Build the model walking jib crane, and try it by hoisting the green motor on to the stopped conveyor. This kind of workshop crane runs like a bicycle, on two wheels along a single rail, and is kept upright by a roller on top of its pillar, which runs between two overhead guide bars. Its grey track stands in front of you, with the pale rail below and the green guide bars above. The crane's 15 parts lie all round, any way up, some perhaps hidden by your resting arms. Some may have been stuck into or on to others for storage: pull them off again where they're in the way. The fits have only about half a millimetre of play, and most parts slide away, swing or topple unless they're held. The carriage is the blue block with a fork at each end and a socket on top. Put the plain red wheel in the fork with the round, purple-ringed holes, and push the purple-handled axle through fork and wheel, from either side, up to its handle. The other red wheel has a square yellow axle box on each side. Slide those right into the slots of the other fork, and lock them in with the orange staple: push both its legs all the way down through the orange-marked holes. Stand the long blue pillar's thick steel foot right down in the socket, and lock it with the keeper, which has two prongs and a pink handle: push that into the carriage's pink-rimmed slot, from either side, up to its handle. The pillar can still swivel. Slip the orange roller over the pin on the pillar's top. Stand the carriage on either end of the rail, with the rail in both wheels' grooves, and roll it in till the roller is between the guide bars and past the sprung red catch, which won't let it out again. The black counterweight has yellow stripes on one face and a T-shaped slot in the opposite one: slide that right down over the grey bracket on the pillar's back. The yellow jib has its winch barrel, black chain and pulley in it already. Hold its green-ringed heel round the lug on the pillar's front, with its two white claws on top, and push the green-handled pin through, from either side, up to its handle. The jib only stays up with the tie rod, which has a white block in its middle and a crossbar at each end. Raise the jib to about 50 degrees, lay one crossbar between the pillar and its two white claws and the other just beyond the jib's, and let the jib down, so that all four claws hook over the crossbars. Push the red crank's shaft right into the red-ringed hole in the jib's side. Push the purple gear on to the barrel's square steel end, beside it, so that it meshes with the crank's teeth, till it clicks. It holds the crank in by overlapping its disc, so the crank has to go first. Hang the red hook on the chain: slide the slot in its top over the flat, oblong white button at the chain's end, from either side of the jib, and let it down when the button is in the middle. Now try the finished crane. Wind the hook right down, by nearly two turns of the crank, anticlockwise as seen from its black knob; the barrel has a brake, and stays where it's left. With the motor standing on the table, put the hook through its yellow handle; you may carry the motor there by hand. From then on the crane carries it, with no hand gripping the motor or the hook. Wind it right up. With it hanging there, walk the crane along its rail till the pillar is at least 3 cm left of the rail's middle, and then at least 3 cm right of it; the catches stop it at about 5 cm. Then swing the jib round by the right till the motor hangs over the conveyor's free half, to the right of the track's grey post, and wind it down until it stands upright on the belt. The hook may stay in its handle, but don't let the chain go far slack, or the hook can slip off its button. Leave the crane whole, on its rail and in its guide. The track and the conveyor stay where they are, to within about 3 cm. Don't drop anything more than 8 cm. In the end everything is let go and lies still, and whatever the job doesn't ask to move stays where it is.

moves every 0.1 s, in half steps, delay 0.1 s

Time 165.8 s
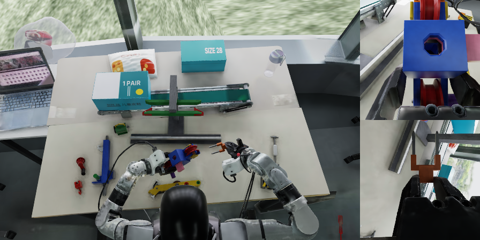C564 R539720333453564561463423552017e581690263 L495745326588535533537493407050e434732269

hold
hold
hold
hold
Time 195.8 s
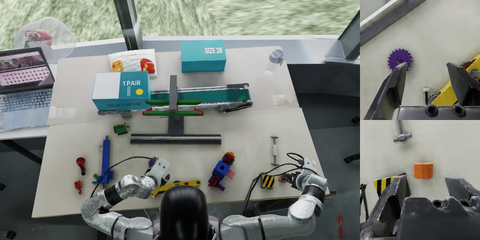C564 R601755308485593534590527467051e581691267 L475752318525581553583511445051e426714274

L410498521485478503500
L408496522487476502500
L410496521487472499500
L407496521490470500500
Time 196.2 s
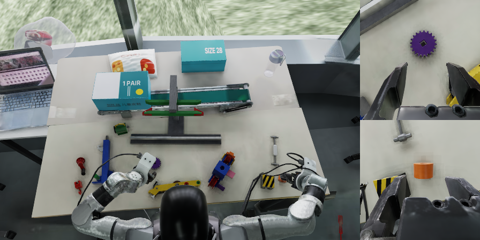C564 R601755308485593534590527467051e581691267 L463753319519586547587507452051e423708269

L408494522492470498500
L408492522494468499500
L404492523498464497500
L410492521499466498500
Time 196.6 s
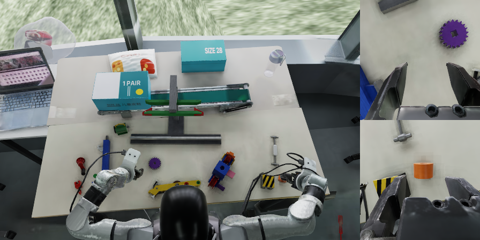C564 R601755308485593534590527467051e581691267 L449754321513589543594502466051e422703265

L411490525503466498500
L408488525506464498500
L408488522507466500500
L411488523510468500500
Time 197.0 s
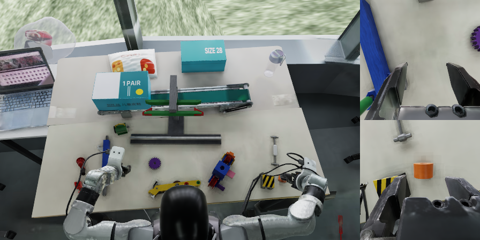C564 R601755308485593534590527467051e581691267 L436754323508590544599499484051e421701263

L417490521511472502500e499506491
L422492518509474503500e498510494
L434488517511478505500
L449486514508482504500
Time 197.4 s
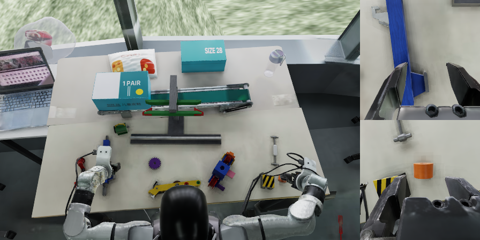C564 R601755308485593534590527467051e581691267 L425755325502588547600498499051e421702262

L460496513505486504500
L466498514505490504500
L468506510503492505500
L469506507501492504500
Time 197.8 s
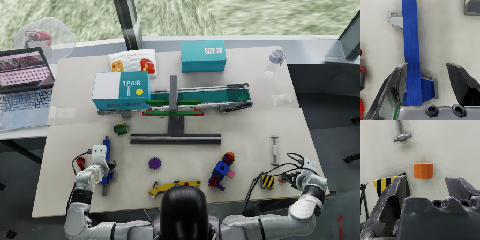C564 R601755308485593534590527467051e581691267 L421757327500587549600498504051e421704262

L471502511503492505500
L469502507503492505500
L469504504502492503500
L473500504502492503500
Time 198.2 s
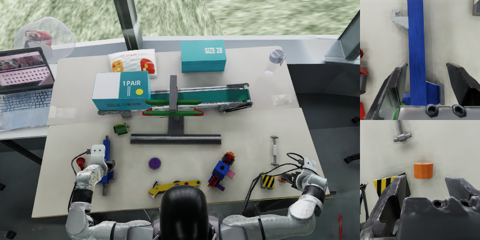C564 R601755308485593534590527467051e581691267 L419759328499587549600498506051e421705263

L478496503502494503500
L481492504502494503500
L482492503502494503500
L482492503502496503500
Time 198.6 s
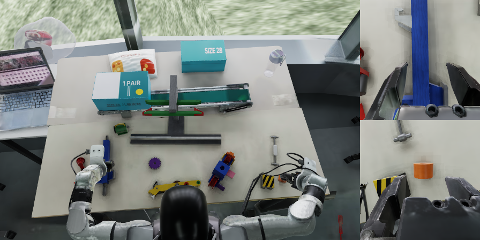C564 R601755308485593534590527467051e581691267 L418759328498587549600498507051e421706264

L484492501
L482492503501496504500
L482490503502496503500
L481492501502494503500
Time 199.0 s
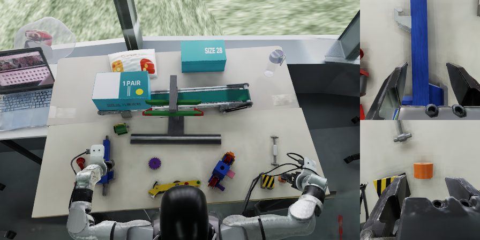C564 R601755308485593534590527467051e581691267 L418759328498587549600498507051e421706264

L483492500502494503500
L482488503503494505500
L482486503503496505500
L482488503502496503500
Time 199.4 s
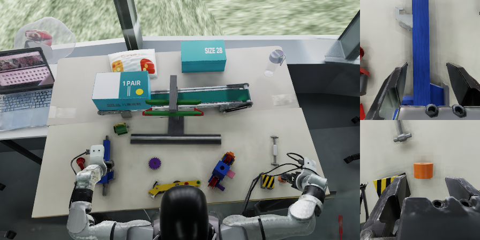C564 R601755308485593534590527467051e581691267 L418760328498587549600499508051e421706264

L482488503
L482488503502496503500
L481490501502496503500
L481490501503496505500
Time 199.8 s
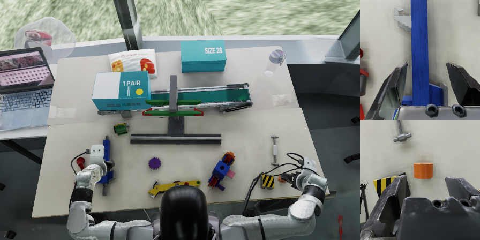C564 R601755308485593534590527467051e581691267 L419759328499587549600498507051e421706264

L481490501503496505500
L481488501503494505500
L482484505503494505500
L481486504503496505500
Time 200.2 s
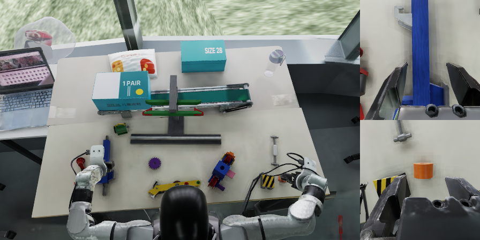C564 R601755308485593534590527467051e581691267 L418760328498587549600498508051e421706264

L482486503
L481488501502496503500
L481488501502494503500
L481488501501494504500
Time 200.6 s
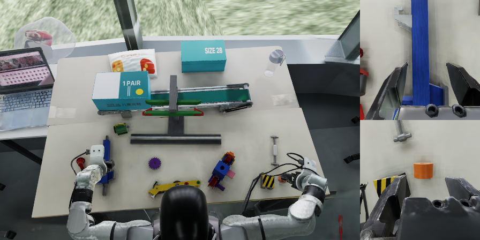C564 R601755308485593534590527467051e581691267 L418760328498587549600498507051e421706264

L480488502502496506500
L482488503502496503500
L481490501502496503500
L481490501502494503500
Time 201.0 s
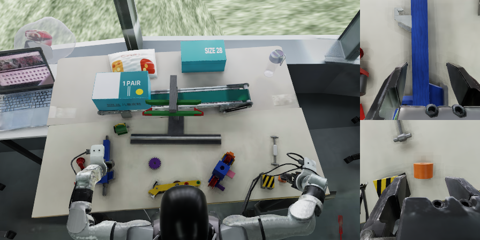C564 R601755308485593534590527467051e581691267 L418759328498587549600498507051e421706264

L481490501503494505500
L481490501503496505500
L481488504502496503500
L482484505503496505500
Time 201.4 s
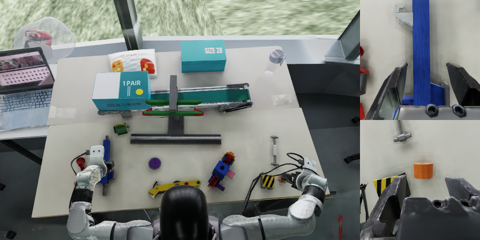C564 R601755308485593534590527467051e581691267 L418760328498587549600498507051e421706264

L482488503502496503500
L482492498501496504500
L481490501502494503500
L481490501502494503500
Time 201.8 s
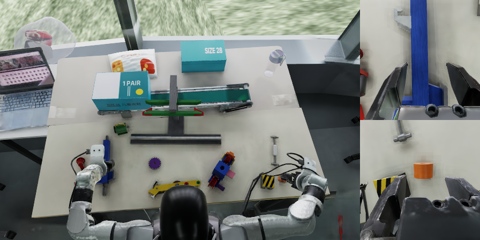C564 R601755308485593534590527467051e581691267 L419759328498587549600498507051e421706264

L478492503502494503500
L476492507503494505500
L472494509503494505500
L474496508502494506500
L471496508502492506500
L473498507502492506500
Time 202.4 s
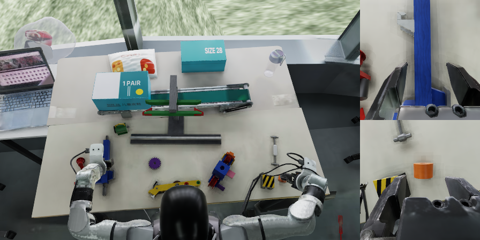C564 R601755308485593534590527467051e581691267 L417760330497587550600499508051e422707265

L473498507502492506500
L473496507502494506500
L475494505501494504500
L478494500502494503500
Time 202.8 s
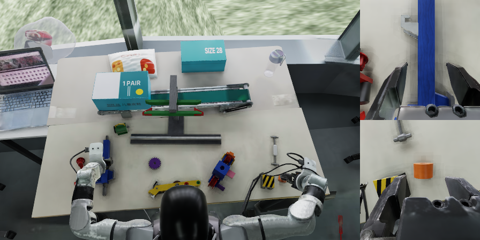C564 R601755308485593534590527467051e581691267 L416760331495586550600500509051e422708266

L482494498502494503500
L483492500502496503500
L482484505504496502500
L483486504502496503500
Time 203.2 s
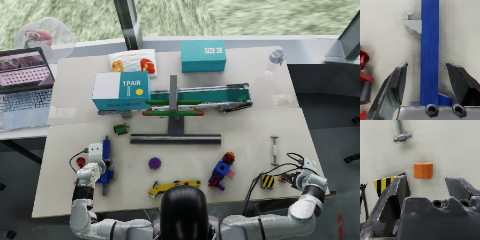C564 R601755308485593534590527467051e581691267 L415761331495587550600500510051e422709266

L482490498501494504500
L480490499501494504500
L483490500502496503500
L481490501502496503500
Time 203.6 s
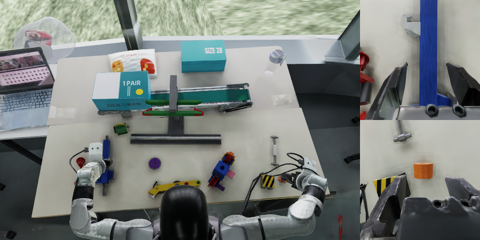C564 R601755308485593534590527467051e581691267 L415761331495587550600500510051e422709267

L483490500502496503500
L480490499502494503500
L481490501502494503500
L481490501502494503500
L481490501502494503500
L481490501502496503500
L481490501502496503500
L482490503502496503500
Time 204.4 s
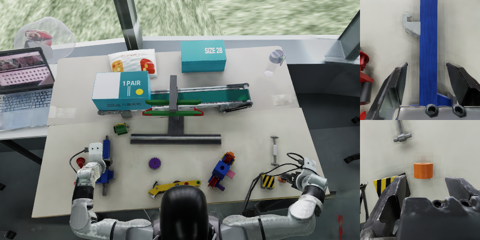C564 R601755308485593534590527467051e581691267 L415761331495587550600500510051e422709267

L481490501502496503500
L483490500502494503500
L483490500502494503500
L481490501502494503500
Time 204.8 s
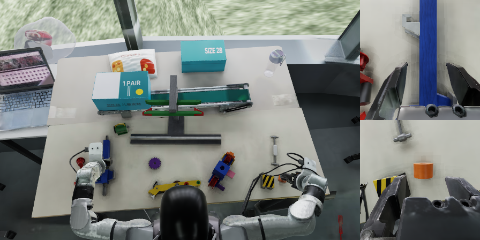C564 R601755308485593534590527467051e581691267 L415761331495587549600500510051e422709267

L484490501504496502500
L484490501504496502500
L482488503502496503500
L482486503502496503500
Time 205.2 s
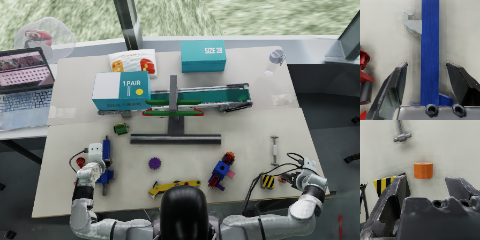C564 R601755308485593534590527467051e581691267 L415761331495587549599500510051e422709266

L482488503502496503500
L482502503502494503500
L481508508502494503500
L481508511502494503500
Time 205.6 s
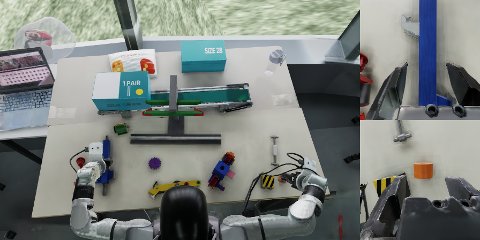C564 R601755308485593534590527467051e581691267 L416762332496587550600499510051e422709267

L478506510502496503500
L477502506502496503500
L479500505503496505500
L481498504503496505500
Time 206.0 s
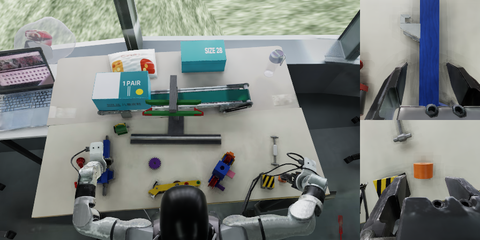C564 R601755308485593534590527467051e581691267 L415764333496586550599499510051e423711269

L482496505502496503460
L481496501501494504460
L483492500501494504464
L484492499501496502478
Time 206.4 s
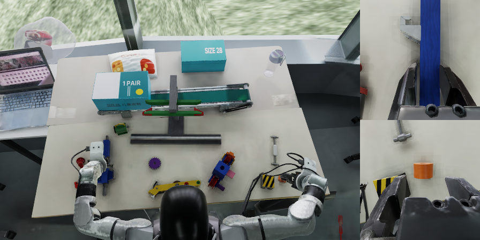C564 R601755308485593534590527467051e581691267 L415765334495586551600500510024e423712269

L482492498501496502477
L482492498501496502477
L482486498501496504490
L482480498501496504490
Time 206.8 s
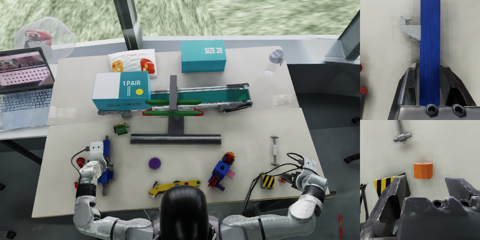C564 R601755308485593534590527467051e581691267 L415765334495586551599499510024e423712269

L484482499501496504490
L483482500502496503490
L482484503504494502490
L482484503504494502490
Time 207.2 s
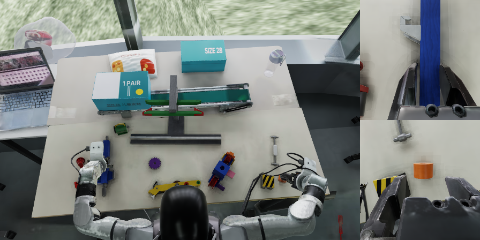C564 R601755308485593534590527467051e581691267 L415764333495587549600500510024e423711269

L482484503504494502490
L482484503503496505490
L482484503503496505490
L482484503505496504490
